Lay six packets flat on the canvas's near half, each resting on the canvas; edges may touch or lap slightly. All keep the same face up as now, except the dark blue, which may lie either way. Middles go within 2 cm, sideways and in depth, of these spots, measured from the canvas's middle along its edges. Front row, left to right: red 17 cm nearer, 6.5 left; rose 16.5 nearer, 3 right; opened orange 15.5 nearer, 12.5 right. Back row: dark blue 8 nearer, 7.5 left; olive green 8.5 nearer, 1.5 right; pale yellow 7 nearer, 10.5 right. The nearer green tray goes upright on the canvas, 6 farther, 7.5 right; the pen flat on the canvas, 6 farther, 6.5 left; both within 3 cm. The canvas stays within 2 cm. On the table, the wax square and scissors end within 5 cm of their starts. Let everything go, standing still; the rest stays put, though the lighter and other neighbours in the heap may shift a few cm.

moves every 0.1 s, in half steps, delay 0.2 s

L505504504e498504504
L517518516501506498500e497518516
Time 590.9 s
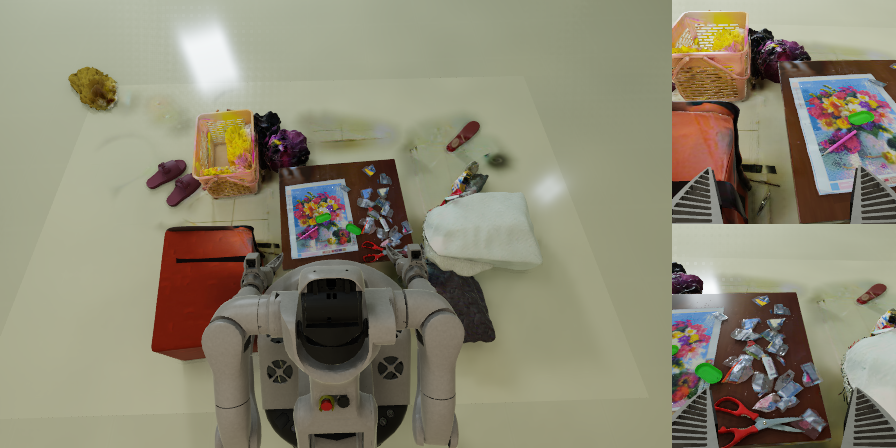C563 R565816385500561579600497502119e549754236 L432821379501565576600497501119e430752232

L535534535501514498500e493536536
L553548555501520498500e488552558
L567558572501526498500e484564578
L578564583501532498500e482568594
L583566590500536500500e479568611
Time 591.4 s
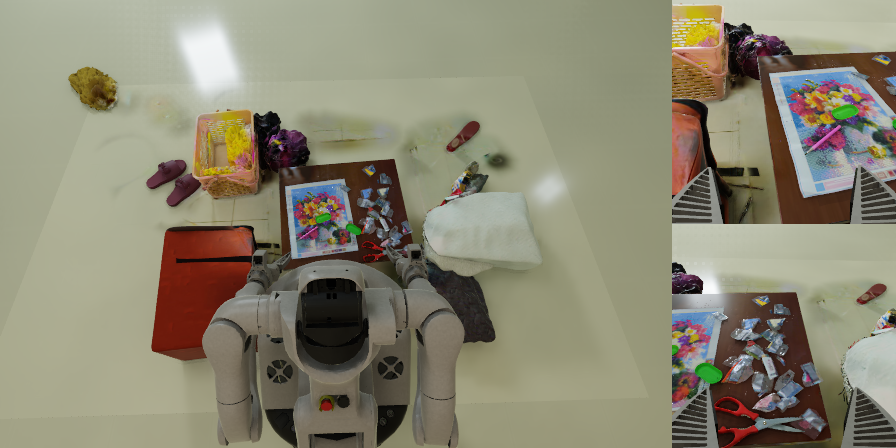C563 R565816385500561579600497502119e549754236 L441829386510565575599495491119e428758240

L584566594499540502500e479564626
L577564596498542506500e479554637
L565560593496540509500e477544645
L549554588495540511500e477530647
L531548581492538514500e477516645
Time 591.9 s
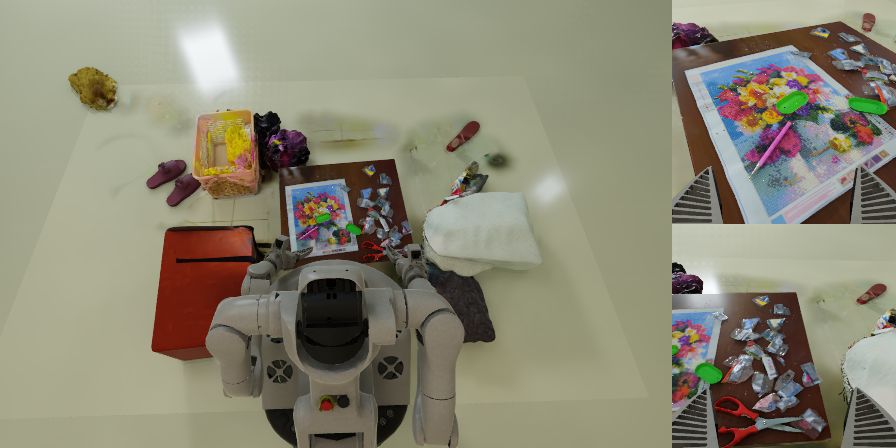C563 R565816385500561579600497502119e549754236 L464850407536569563589495455119e424773271

L512540575491534516500e481504637
L496530566491528516500e482494625
L483522556491524516500e482486608
L476512546492520514500e486484590
L476506536493514510500e489484567
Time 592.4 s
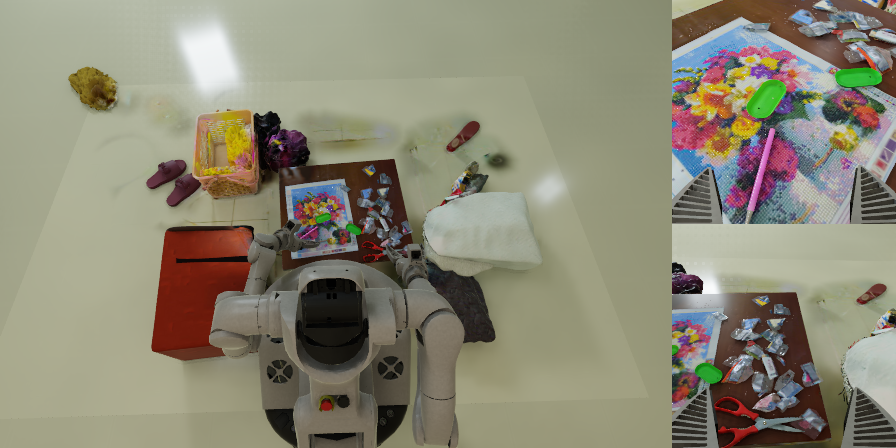C563 R565816385500561579600497502119e549754236 L469861420543578546575498433119e420775298

L484500523497508507500e494490541
L490498513e497494516
L496498505
hold
hold
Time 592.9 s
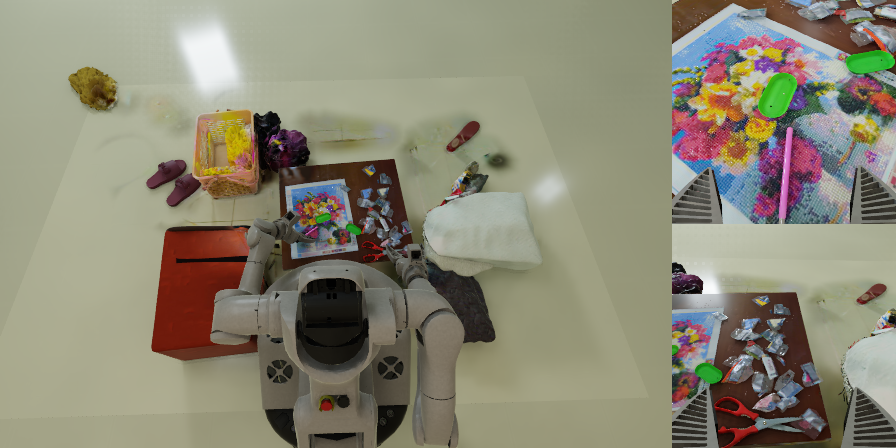C563 R565816385500561579600497502119e549754236 L466862425542582539569500427119e418773311

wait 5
L505508504498500499460
L512516507497502501460
L515518511499502502460
L513516514500500500460
L512518512500498500460
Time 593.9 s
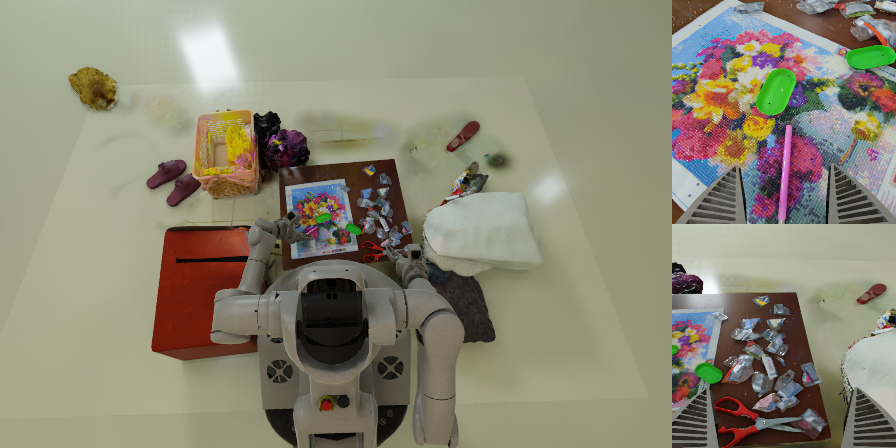C563 R565816385500561579600497502119e549754236 L467865426541583538568500426067e418772313

L513520510500500500478
L511512505501500498494
L505508504
L506510502
L504510500
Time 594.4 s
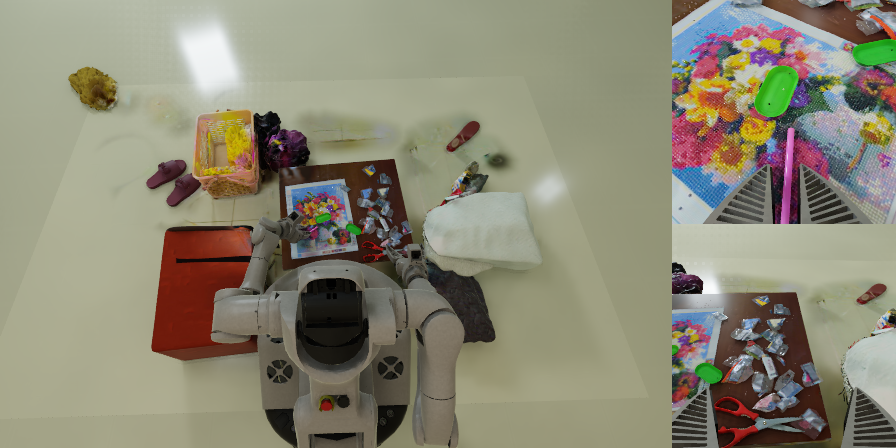C563 R565816385500561579600497502119e549754236 L468869428541583538568501426021e420772316

L506506502
L504502502499498497485
L504500502498498499485
L502500501500498500495
hold
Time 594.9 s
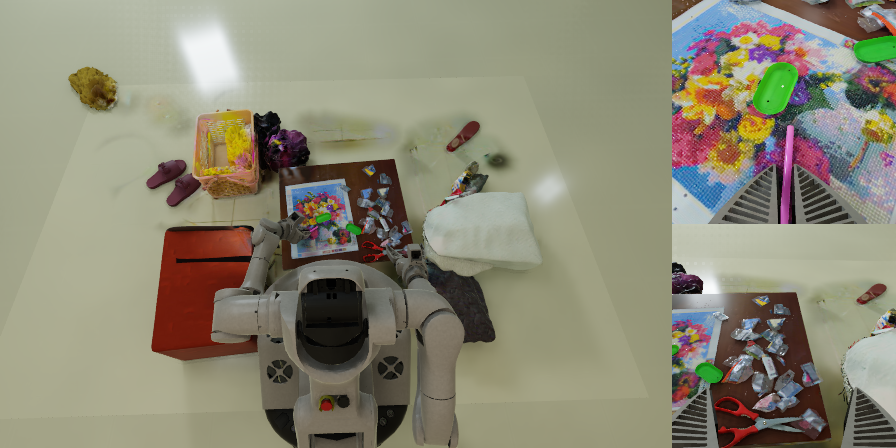C563 R565816385500561579600497502119e549754236 L468870428541583538568500427006e421772316

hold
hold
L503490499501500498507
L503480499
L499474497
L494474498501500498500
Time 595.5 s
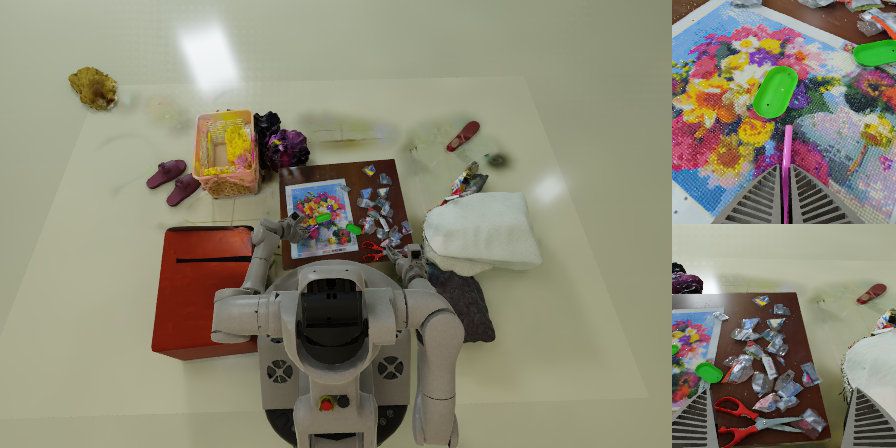C563 R565816385500561579600497502119e549754236 L470868428541582539568500427006e420772316

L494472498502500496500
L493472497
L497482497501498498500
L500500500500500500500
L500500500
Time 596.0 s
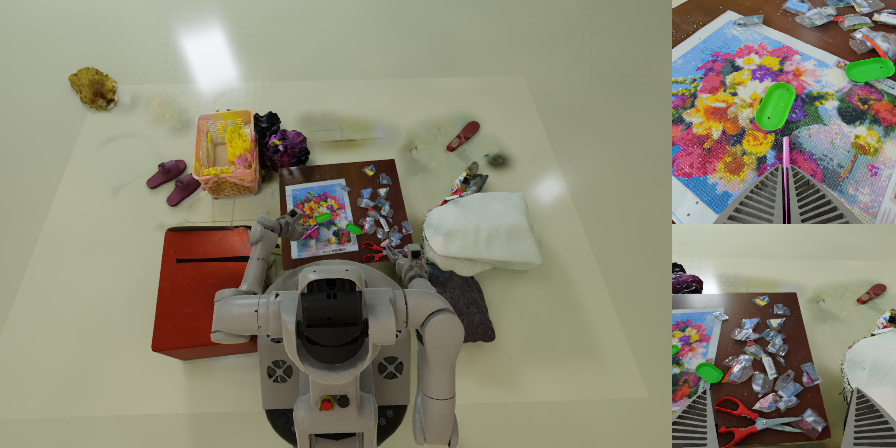C563 R565816385500561579600497502119e549754236 L469861428543581540568500426002e419772314

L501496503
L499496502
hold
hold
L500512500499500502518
